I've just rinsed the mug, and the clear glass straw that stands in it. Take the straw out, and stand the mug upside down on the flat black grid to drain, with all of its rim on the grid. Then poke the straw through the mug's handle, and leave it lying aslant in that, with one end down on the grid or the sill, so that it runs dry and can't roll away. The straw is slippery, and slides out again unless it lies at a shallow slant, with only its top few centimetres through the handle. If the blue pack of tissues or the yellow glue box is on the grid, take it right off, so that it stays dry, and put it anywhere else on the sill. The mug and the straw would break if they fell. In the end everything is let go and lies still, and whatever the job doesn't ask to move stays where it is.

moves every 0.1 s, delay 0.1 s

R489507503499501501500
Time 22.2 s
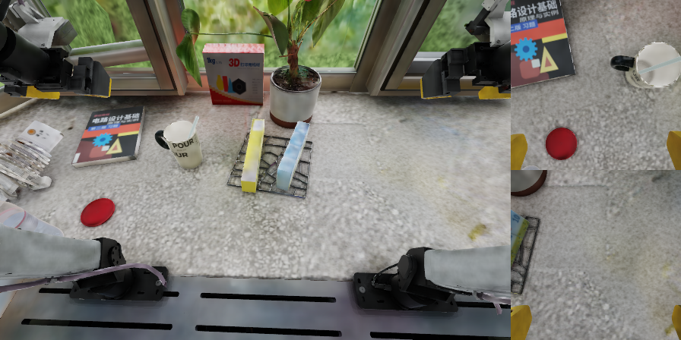C553 R592560340501587550600501497094 L416562346502587549600498498094

R477514506498502502500
R469518508497504502500
R469517506497506502500
R471517506498508501495
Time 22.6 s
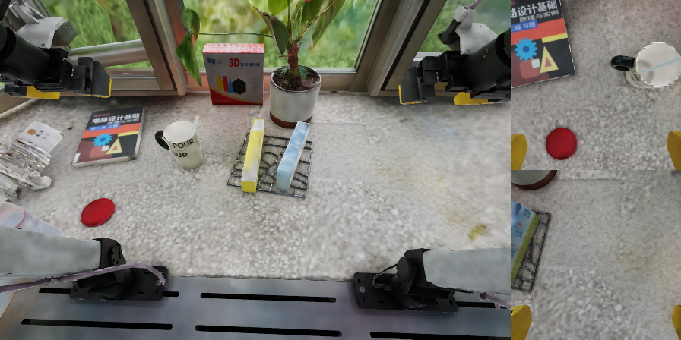C553 R583565342497588547600503500094 L416562346502587549600498498094

R472518507498509501495
R472518508498509501500
R472519509497510501500
R472521509497509500500
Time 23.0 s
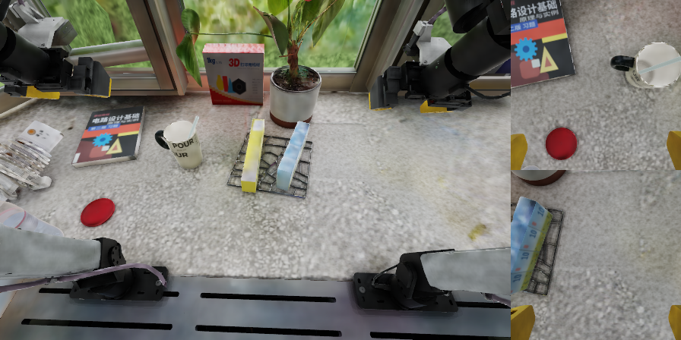C553 R571572344497590544600506496089 L416562346502587549600498498094

R471521509497509500500
R471520509497509500495
R471519509497509500495
R471520510497509500500
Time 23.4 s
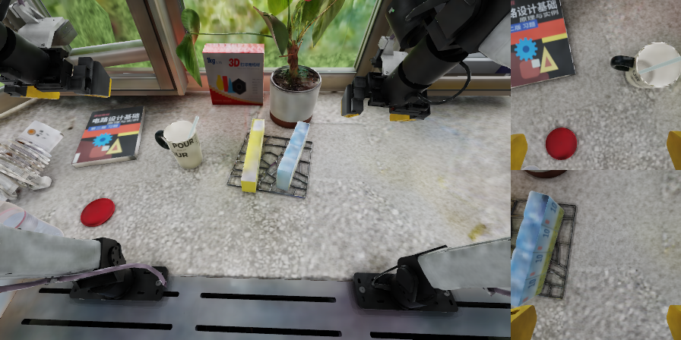C553 R561579347498592539599506492086 L416562346502587549600498498094

R471520510497509500500
R470520510498509500500
R470518510498509500500
R469517511498509499495
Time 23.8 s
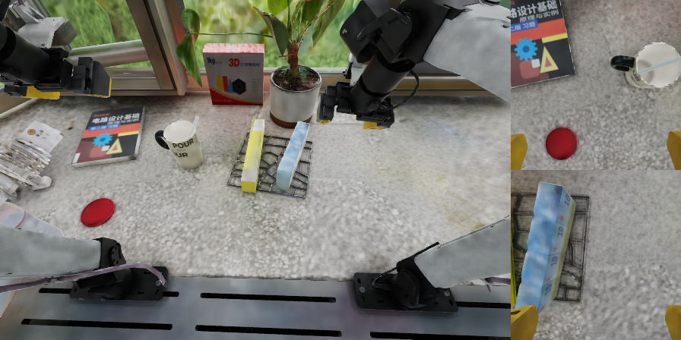C553 R550586349499594534599506486085 L416562346502587549600498498094

R469515512499510500495
R467512515500510500500
R467509516500510501500
R477503513502508501500
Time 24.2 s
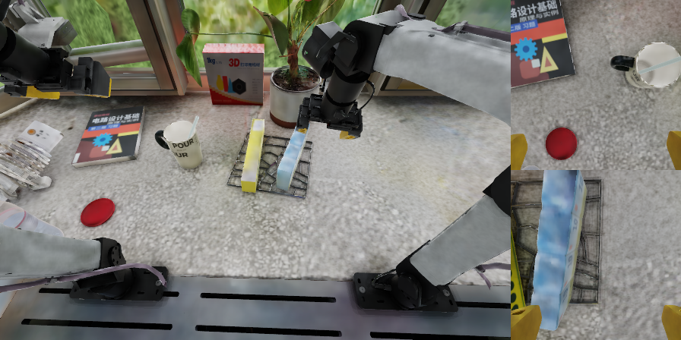C553 R540595351503596527598503479080 L416562346502587549600498498094

R480504511501507500500
R481502511501507500500
R479504511500507500500
R486503508501505500500
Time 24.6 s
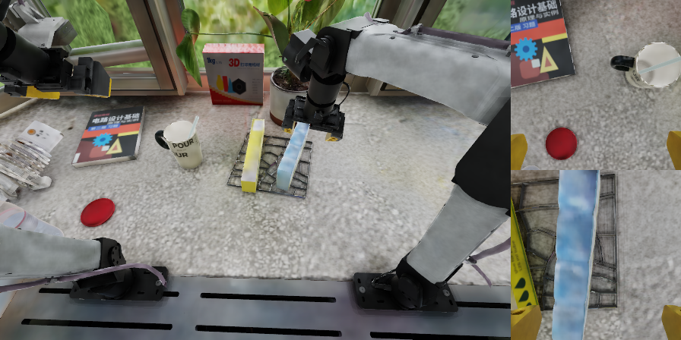C553 R534599353504597523596502473080 L416562346502587549600498498094

R488502508501505500500
R489500508501505500500
R488502507501504500500
R489503506500504499500
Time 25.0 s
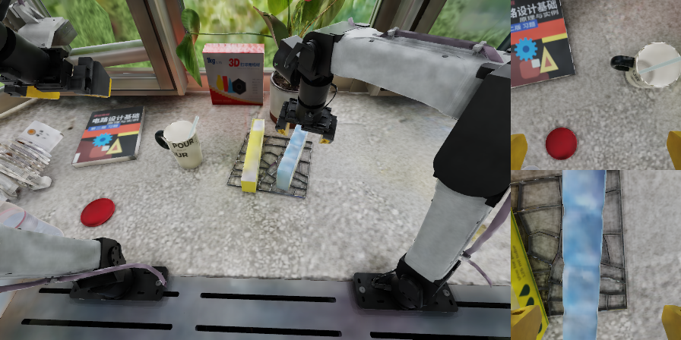C553 R531602355506598520595501468080 L416562346502587549600498498094

R490501506501504500500
R489500507501503500500
R489500506501503500500
R489499506
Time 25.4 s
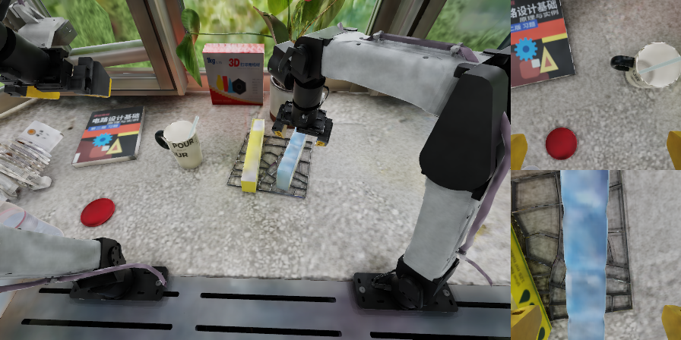C553 R529605355507598518593499465080 L416562346502587549600498498094

R492498504
R493496504
R494495503
R494495503
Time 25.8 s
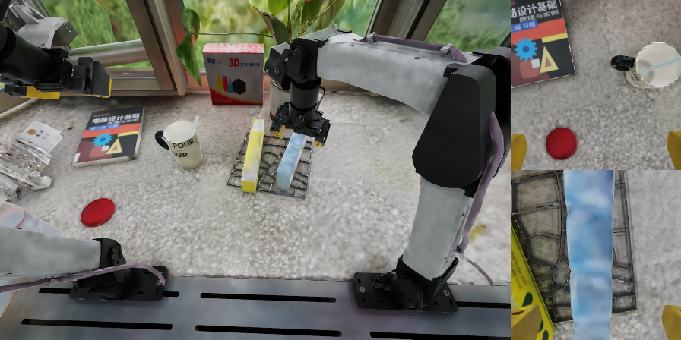C553 R529606356508598517593499463080 L416562346502587549600498498094

R494495503
R494495503
R495496503
R498498502
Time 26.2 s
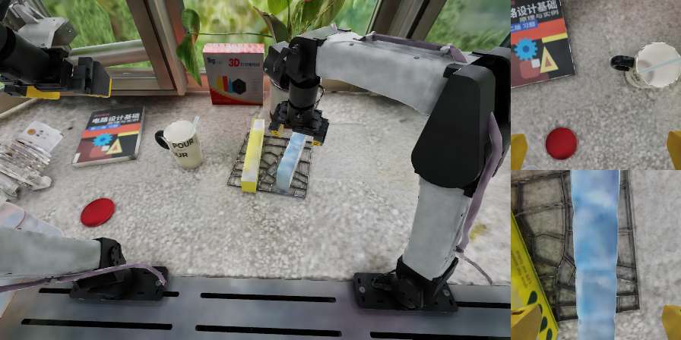C553 R527605356507598518593500463080 L416562346502587549600498498094

hold
hold
hold
R502512505500500500495
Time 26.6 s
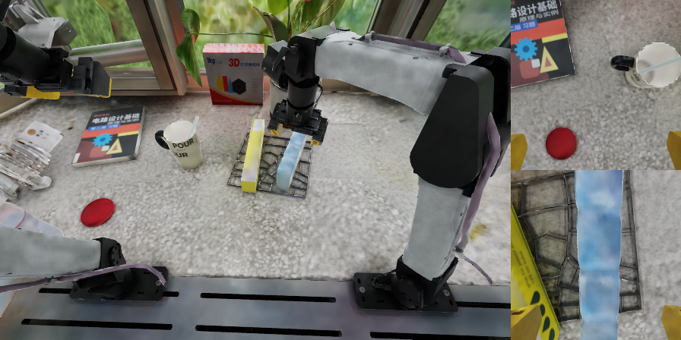C553 R527605356507598518593500463080 L416562346502587549600498498094

R502523509500499500495
R503524507499499499491
R509530501496499497490
R509529501497499498492
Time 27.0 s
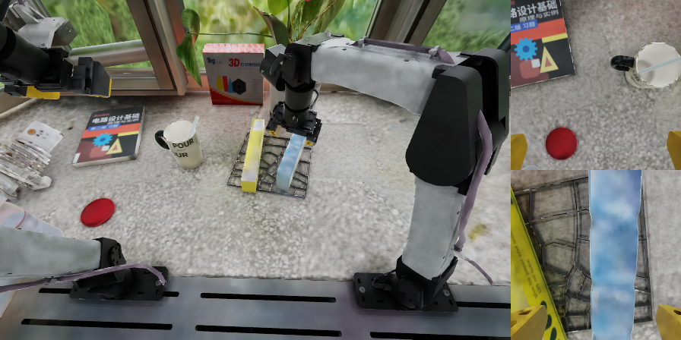C553 R525608359506598521593503463070 L416562346502587549600498498094

R510528501497499498500
R511525500497499498500
R511522500497499498500
R510519500497499498500
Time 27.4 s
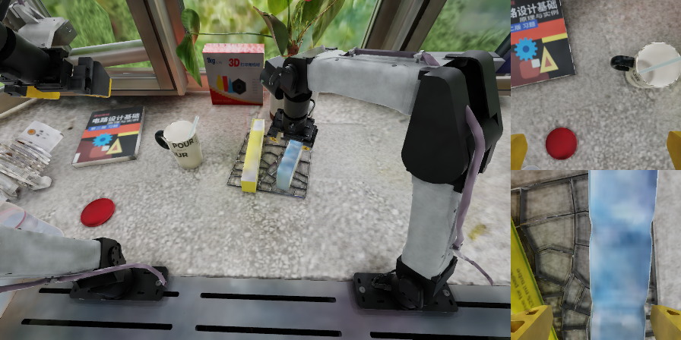C553 R525614360506598521593502464065 L416562346502587549600498498094

R510519499497499498500
R510519499497499498500
R510519498497499498500
R510518499497499498500
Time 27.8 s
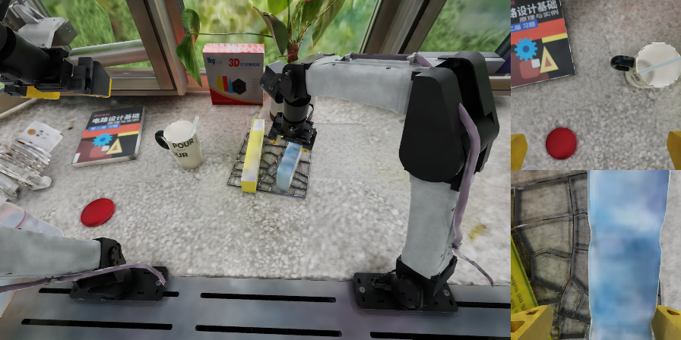C553 R525617361506598521593502464065 L416562346502587549600498498094

R510515498497499498500
R510512498497499498495
R510510497498500499495
R509510498498500499493
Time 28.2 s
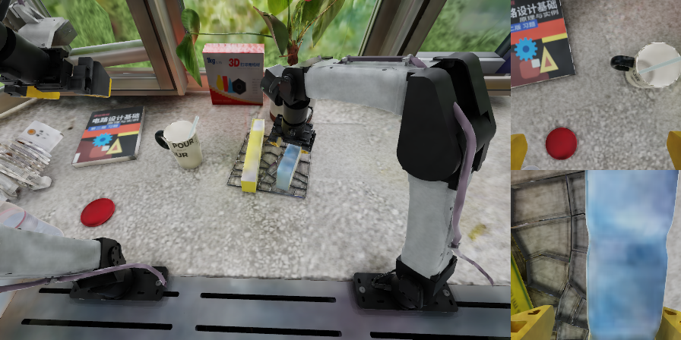C553 R525619361506598521593502464061 L416562346502587549600498498094

R509509497498500499495
R509508497
R507506498
R504502499
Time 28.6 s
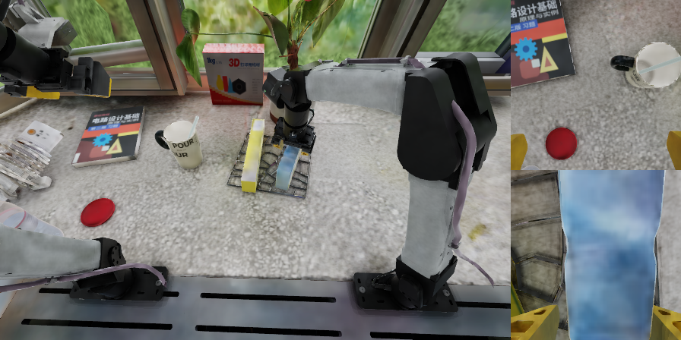C553 R527621361507598519593500464056 L416562346502587549600498498094

hold
R500499499500499500495
R499498499500500500495
R499498500500500501492
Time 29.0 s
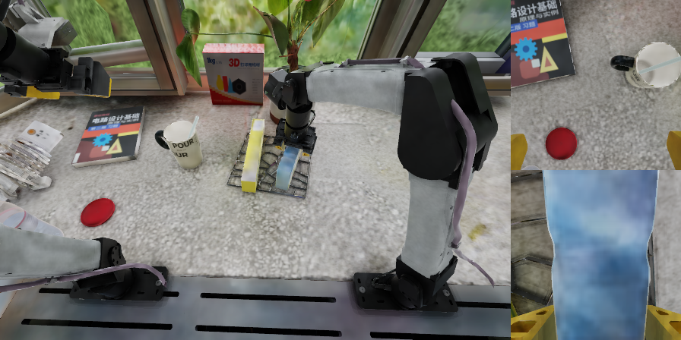C553 R528622361508598519593499464052 L416562346502587549600498499094

R499498500500500501494
R499498500
R499498500
R499498500
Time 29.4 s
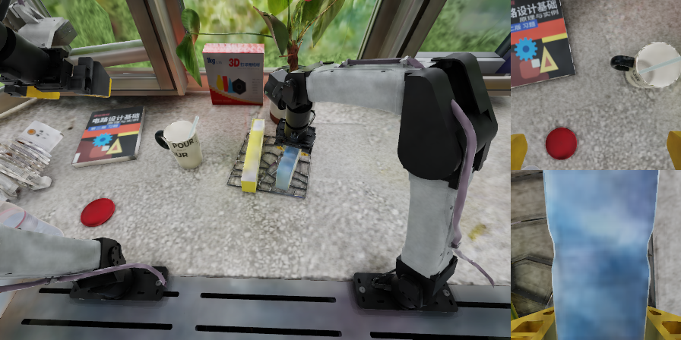C553 R528622361508598519593500464045 L416562346502587549600498499094

R499498500
R499498500500500500495
R500498500500500500495
R500498501500500500490
R500498501500500500490
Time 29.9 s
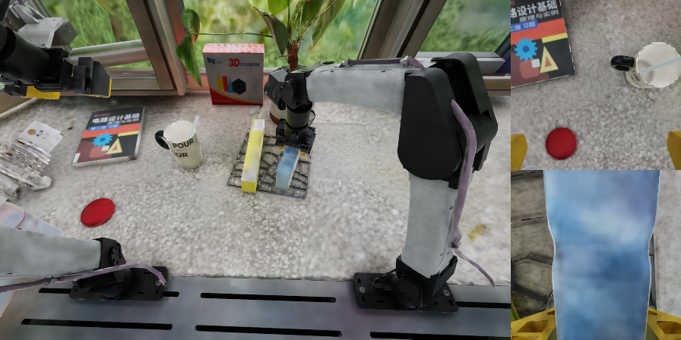C553 R528622361507598518593500465039 L416562346502587549600498499094

R499498501501500500490
R499498502501500500490
R500498501501500500490
R500498501501500500490
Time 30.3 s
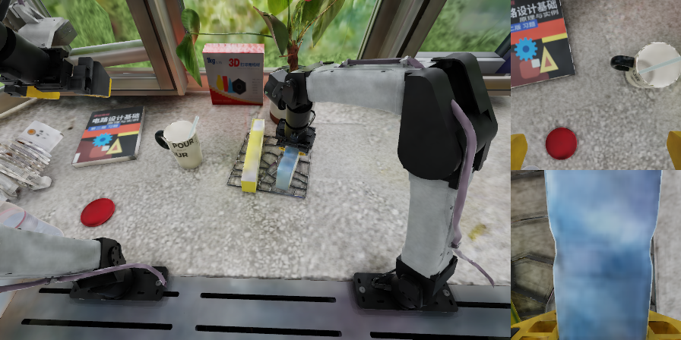C553 R528622361507598518593500465032 L416562346502587549600498499094

R499498501500500500495
R499498501500500500495
R499498502501500500495
R499498502501500501505
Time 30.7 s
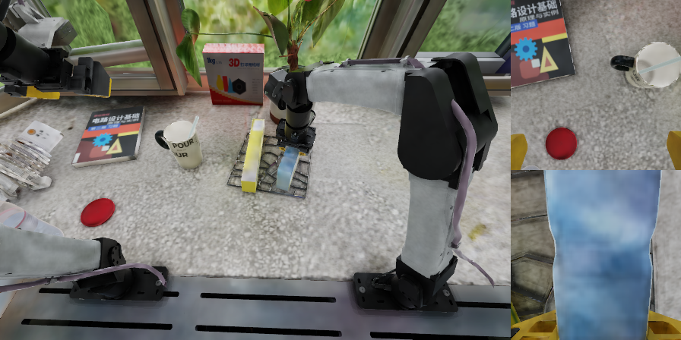C553 R528622360508598518593499465032 L416562346502587549600498499094

R499498502
R499499502
R499499502
R499499502
R499499502
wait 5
R500486500 L512507503499500500500
R500473499 L525513505498500500500
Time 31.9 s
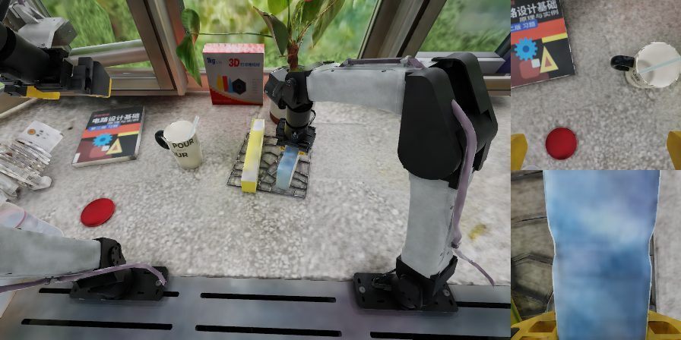C553 R528622361507598518594500465032 L416563346503587548600498498094

R512473496500501499500 L532517507497500500500
R525479493 L532516507498498501500
R536484489 L530517507498496501495
R543489483498501498500 L530519508498495501495
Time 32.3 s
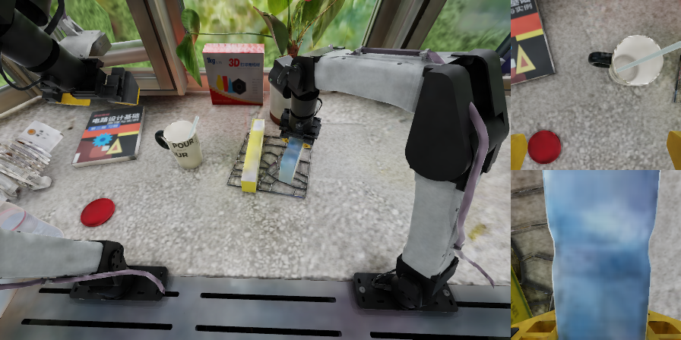C553 R531614361507598519593501463033 L428569347505589545600497493093

R543496480497501497500 L529520509498495501500
R542501479496501497500 L529520510497495502500
R541503478496501497500 L529520509497495502500
R541503479496500498500 L530520510498495502500
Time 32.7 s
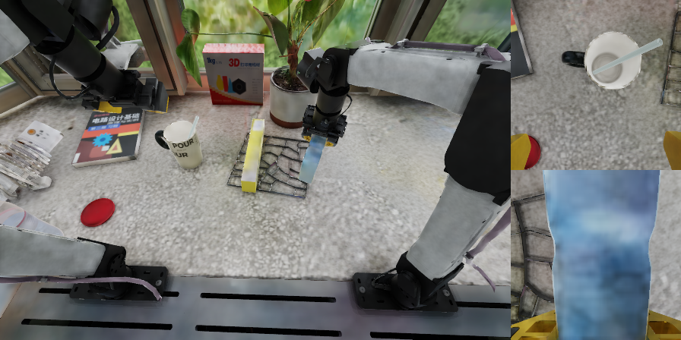C553 R545610358508598519592500460033 L440575349505591541600498493090

R540503480497500499500 L530520510498496501500
R540504481497500499500 L530520510498496501500
R539506480497500499500 L531520510498496501495
R539509480497500499500 L532520510498497501495
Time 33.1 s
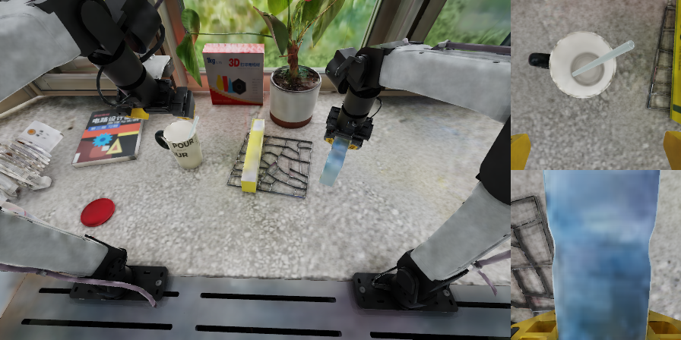C553 R559609354509598519590500457033 L452582352504593537600498493088

R538511479497501499500 L532520510498497502500
R538512479497501499500 L532519510498497501500
R536515479497501499500 L533517512499498501500
R536517479497501500500 L534513514
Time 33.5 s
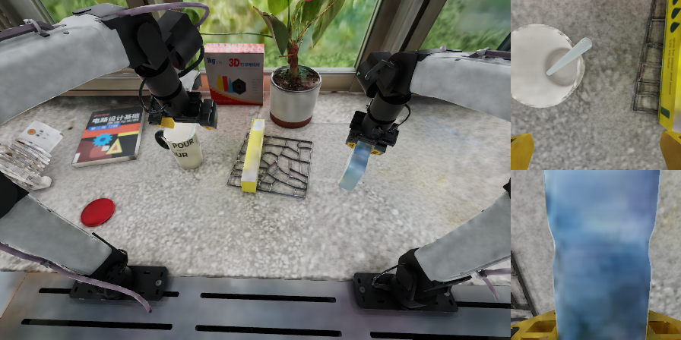C553 R572610351510598519588500453033 L463591353502595531600500493085

R531524480497502501500 L537509516502498499495
R528529480497503501500 L537507516502498499495
R515531483496501501500 L538508516501498499500
R505529484495500501500 L538510516501499499500
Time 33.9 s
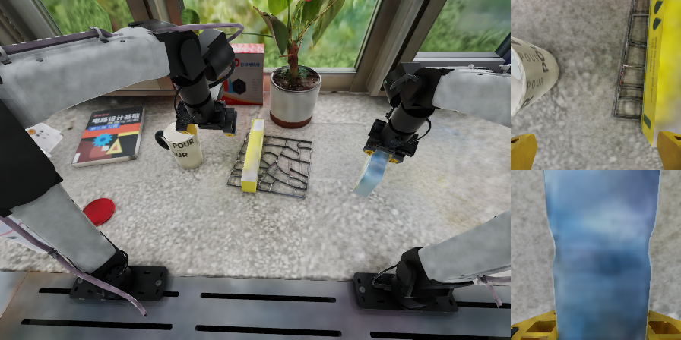C553 R584615348511597521585501448033 L474598355501596527600501492081

R499527487496499501500 L538511516501499499500
R497528488496499501500 L538512516501500499500
R497523487495499501500 L527505514
R498518487494499501500 L525504513502499498500
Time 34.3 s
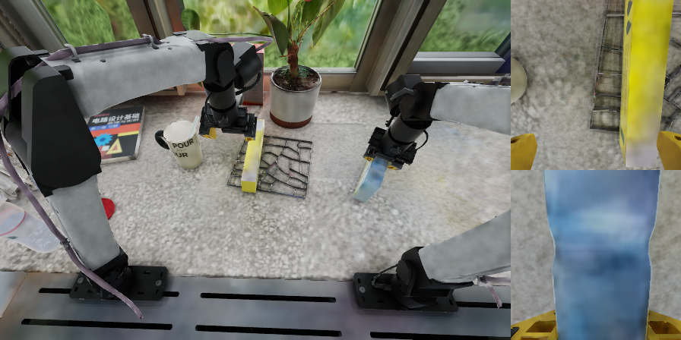C553 R585620347511597522585502448033 L485605357500597523600502491081

R498515488494499501500 L524503513501499498500
R498515488494499500500 L526505513
R498515488494499500500 L519504508500501498500
R498515488494500500500 L515504506
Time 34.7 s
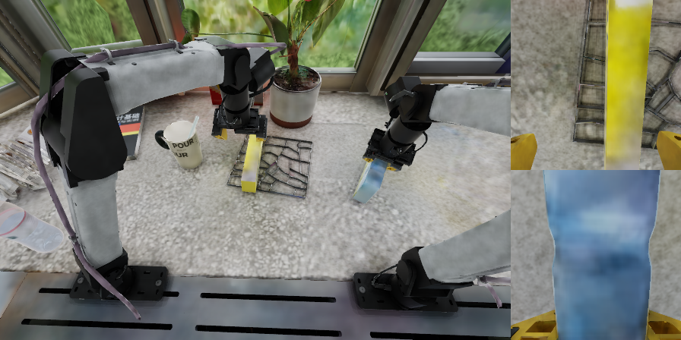C553 R585621347510597522586502449033 L491609360501597523600502491081

R499513490495500500500 L514502507500501498500
R499509494497500500500 L515503508
R499504497 L514504507500501498500
R500501499 L513503506
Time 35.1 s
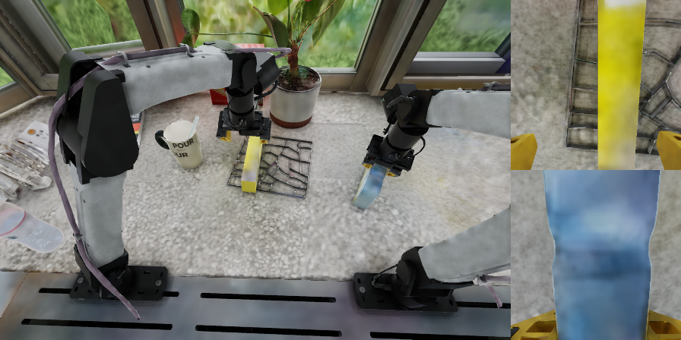C553 R585624344510598517586500449033 L494611361500598521600502490081

L513501507500501498500
L514501507
L513502506
L510500504
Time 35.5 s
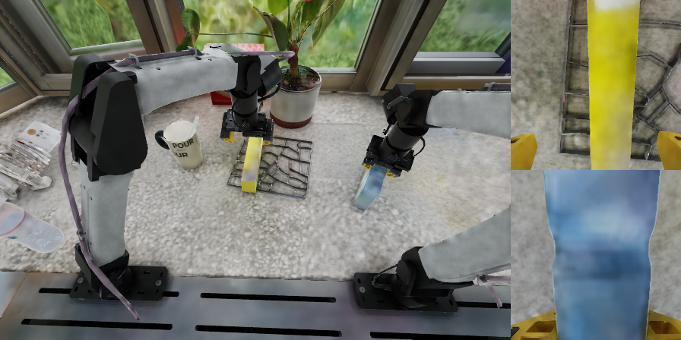C553 R585624344510598517586500449033 L495614362501598520599501490081

L509498504
L508495505
L508495505
L508495505
L507496504
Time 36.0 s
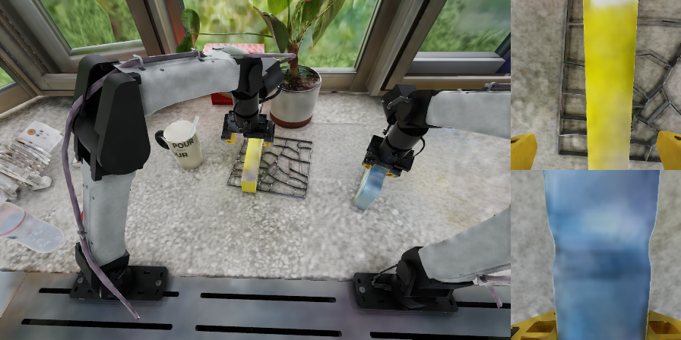C553 R585624344510598517586500449033 L496614362501598519599501490081

L506497503
L504499502
L502499501
hold
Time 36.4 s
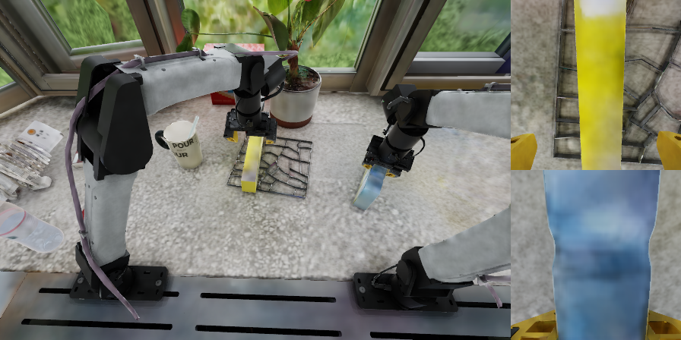C553 R585624344510598517586500449033 L498613363502598520599500489081

hold
R500500500500500500528 L501512503500501500495
R500500501500500500528 L502525506500501500495
R500500501500500500515 L501537507499501500490
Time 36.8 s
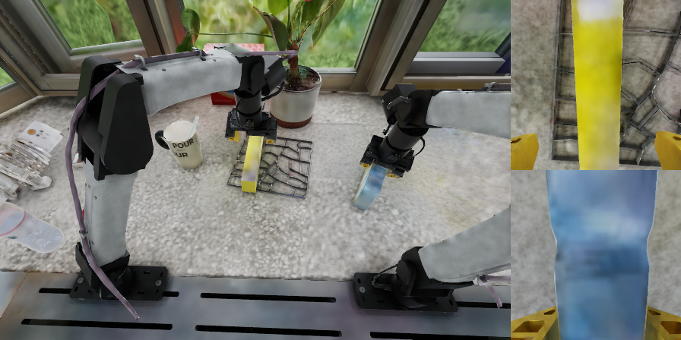C553 R585624344510598517586500449052 L499614364504597522599498489077

R500500500 L495547502496501503491
R500488500 L493544499496501504500
R500479500 L492535498496501504500
R500472503 L492526499497501503500
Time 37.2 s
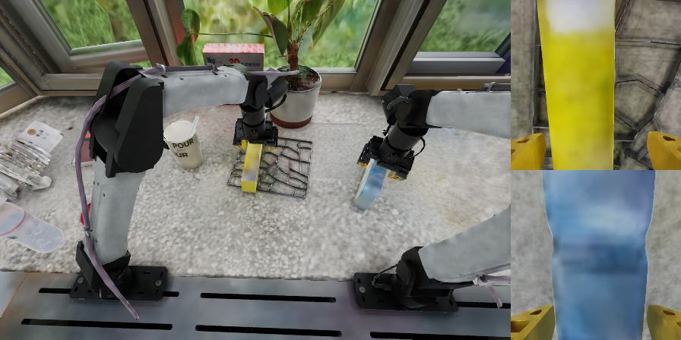C553 R585624343510598515586499449060 L501625366505597522599498489068

R500472511505500500500 L492519499498501502500
R497473512506500500500 L491515498498501502495
R495475511505500500500 L490512496497501503495
R494476511505500500500 L490510497498501503493
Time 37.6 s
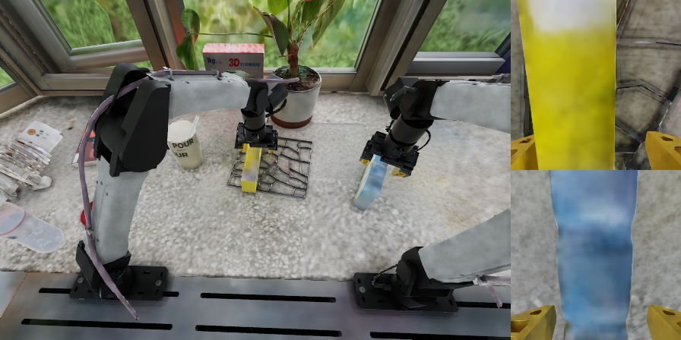C553 R585619343510599513586498449060 L502628367505597522599497489063

R493477511505500500500 L490510497498501503495
R493479510504500500500 L490510497498501503500
R493480509504500500500 L491508499
R493481509504500500500 L494504501
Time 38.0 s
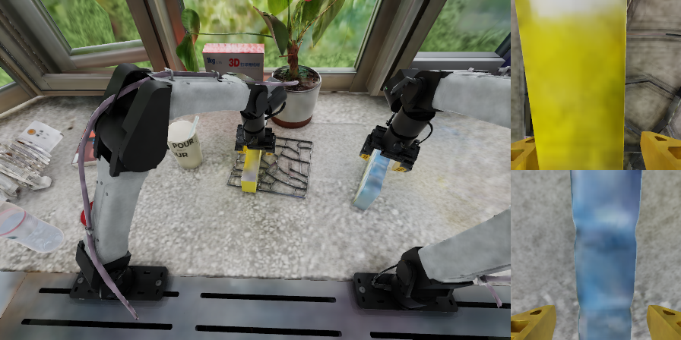C553 R583616344510598514586498449060 L501630366504598521599499488059

R494483508504500500500 L496502501
R495485508503500500500 L498501500500500500495
R496487507503500500500 L499500500500500500495
R497489506503500500500 L500499500500500500492
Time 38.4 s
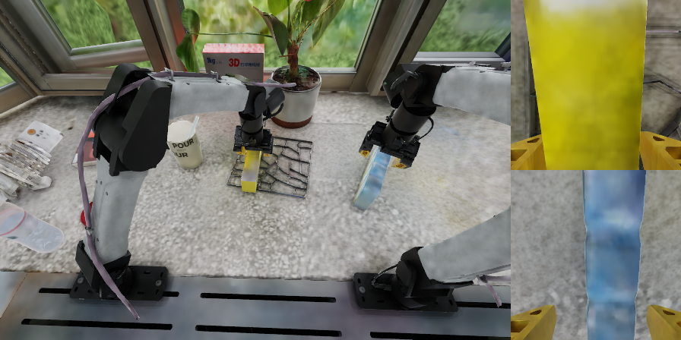C553 R583613345510598515586499449060 L499631366503598520599499488055

R497491505 L500498501500500500494
R497491505
R497491505
R498492505
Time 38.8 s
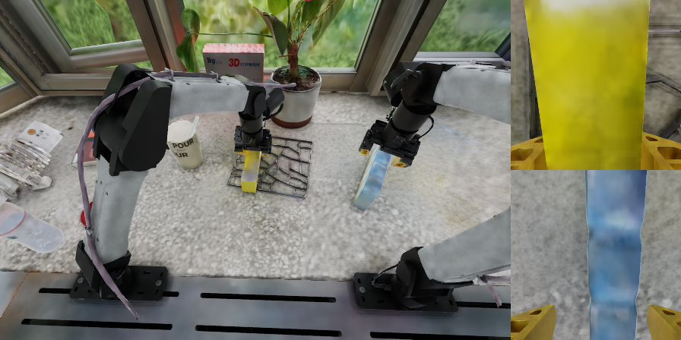C553 R582613346510598516586500448060 L499631366503598520599500488049

R499495503 L501498501
R499497501 L501499500500500500495
L501498501500500500495
L501498501500500500490
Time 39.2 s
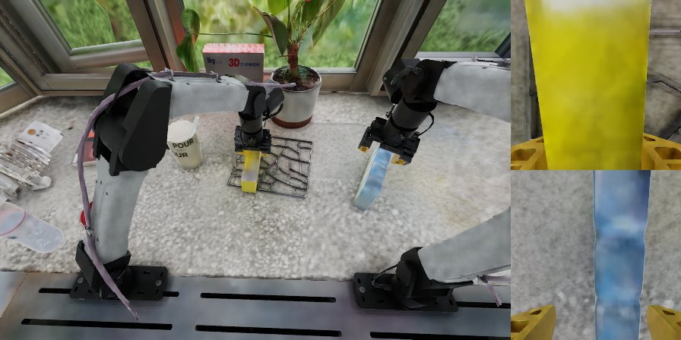C553 R582612346510598517586500449060 L499631366503598520599500488044

L502498502501500499490
L502498502501500499490
L501498501500500500490
L500499500500500500490
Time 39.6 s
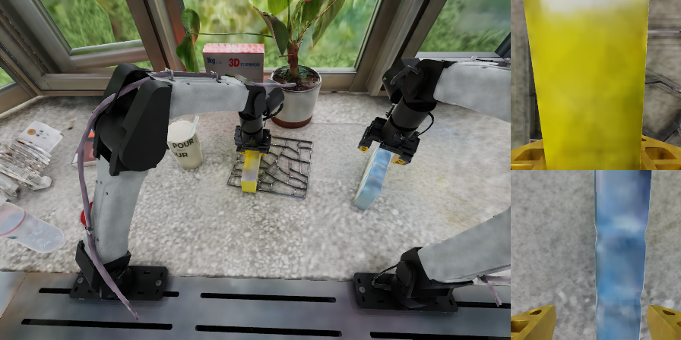C553 R582611346510598517586500449060 L499631366503598520599499488036

L502498502501500499490
L501499501501500499490
L500499500500500500495
L500499499500500500495
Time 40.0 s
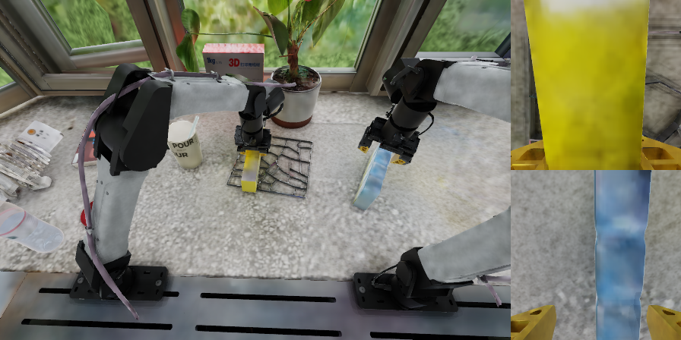C553 R582611346510598517586500449060 L499631366503598520599500488034

L500499500500500500495
L500499500500500500505
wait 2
L500486500
L500473500
L500472489502495498500
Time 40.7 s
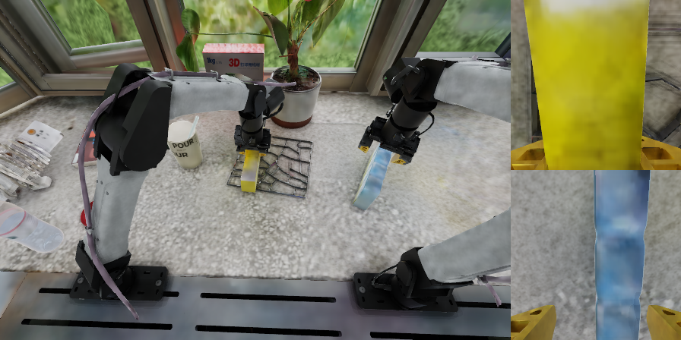C553 R582611347510598517586500448060 L498629365501598517599501488034

L499475477504490497500
R486497501504498501500 L495477464504485497500
R472494502508495502500 L494475459505483497500
R462493502511494503500 L493476459506482497500
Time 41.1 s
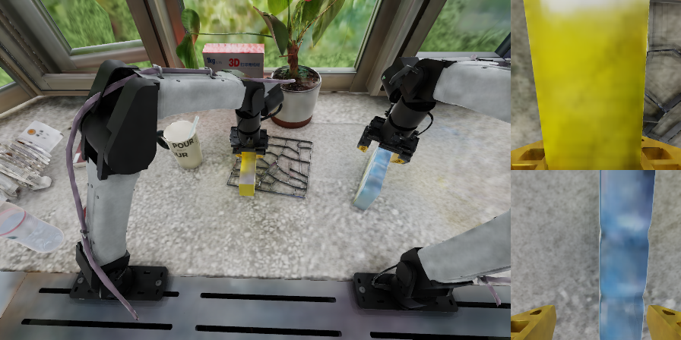C553 R579610347509597520587502450060 L496626358499599517600502496034

R461498498510495503500 L489480460506481497500
R462504495508496503500 L485483462506481498500
R463506495508496503500 L483484462506481498500
R464506496508496503495 L481485463505481498500
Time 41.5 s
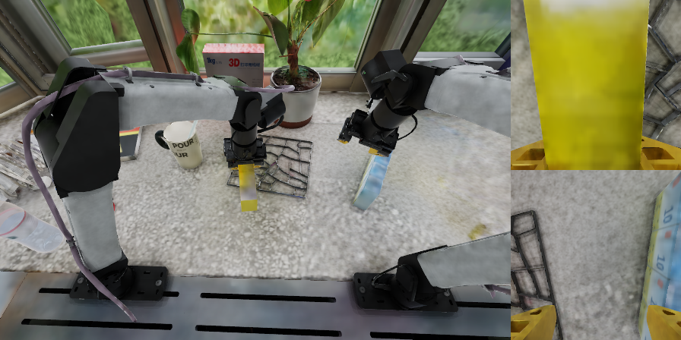C553 R564605350503593537591513460060 L493621345497598519599501511034

R464506496508497503495 L479487463505481498500
R465507496509497503495 L475488464505481498500
R465508496509497503500 L472490464505481499500
R467509496509497502500 L469491466504481499500
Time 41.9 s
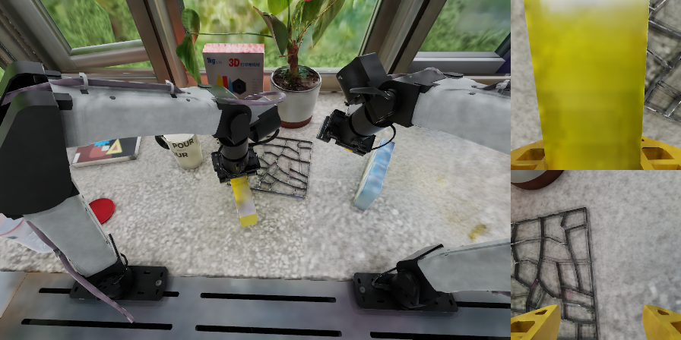C553 R549602351494586550593523470054 L487618333495598520596499527034

R467510496509497502500 L466493468504481499500
R468511496509498502500 L463495472504482500500
R468511497509498502500 L461496474503482500500
R468511497510498502495 L459498478503483500500
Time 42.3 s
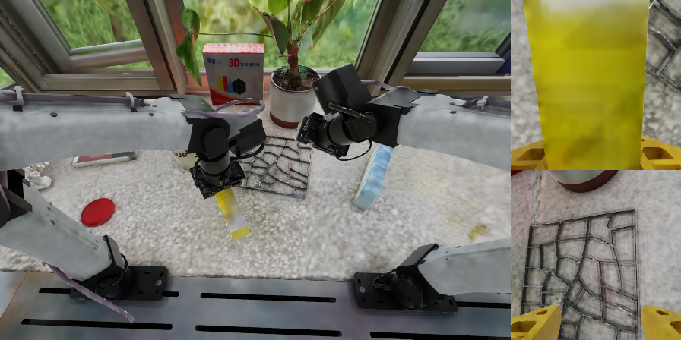C553 R535600352485577562593533481053 L477616324492598520590498543034

R469514498510498501495 L457500481503484500500
R470519497509498500495 L455501486503485500500
R470523498508498499500 L452502490503485501500
R470526498508499498500 L451504495502486501500
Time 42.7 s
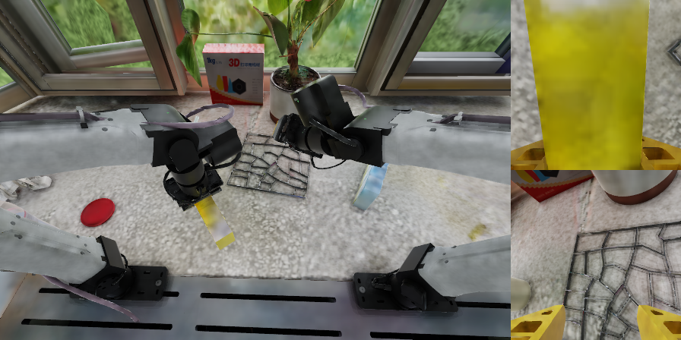C553 R520597352475563574590544494047 L465615318491598520583497556035

R470526498508499498500 L451506497502487501500
R471527498509499498500 L451508501501488502500
R471527499509499498500 L452509502500491502500
R472528498509499497495 L454511505499493502500
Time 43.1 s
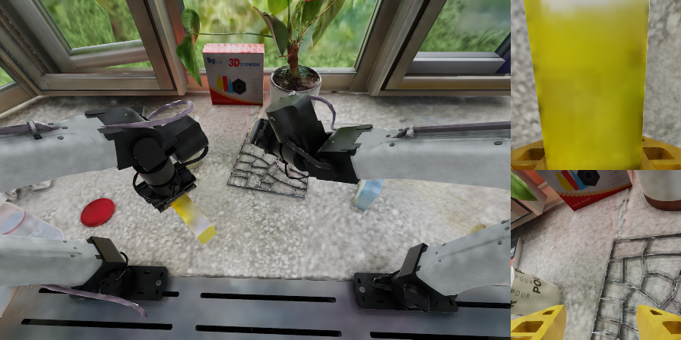C553 R504596353467546582585552506046 L448616319488597519570495571035

R471529498510499496495 L456513506499495502500
R471529499511499495500 L460515508498497502500
R472530499511500494500 L462517509497498501500
R471529501511500494500 L467522510496498501500
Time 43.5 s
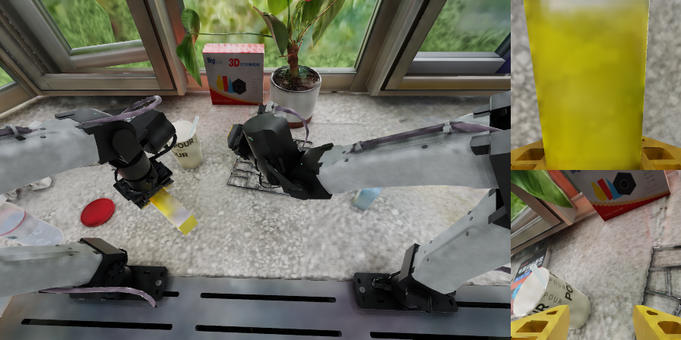C553 R492596353462532587581556515041 L436619323485597517563496578035

R469524502512500495500 L471528510495498501500
R466517505514500497500 L482531503495501501500
R465513506516501497500 L491530496495502501500
R478516504510501494500 L497521493496503501500
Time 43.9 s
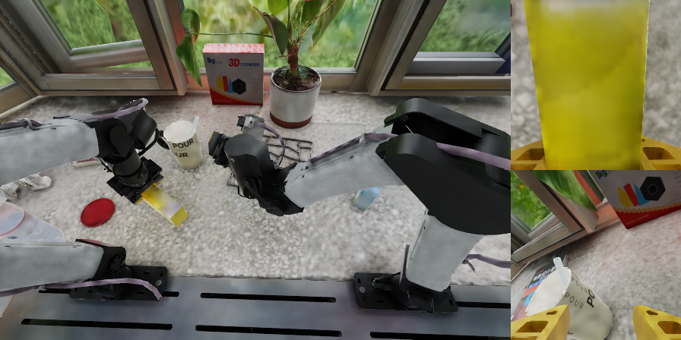C553 R479598354460515590578558525041 L428626328484598514559498581035

R481519505509501493500 L498518492497501501500
R481514507510501496500 L498517493
R478514507511501496500 L498518493
R485519503507501493500 L498515492
